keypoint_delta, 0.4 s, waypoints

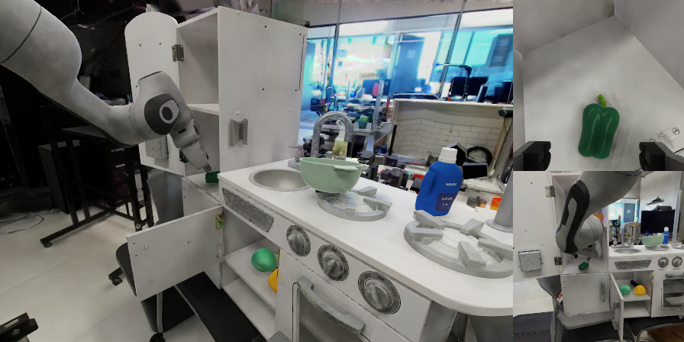R -150 228 752, 41 87 29, 27 19 -94, 64. Camera 484, 1 32 95, 100 -3 0

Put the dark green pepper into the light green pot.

R520550518515498497493504484
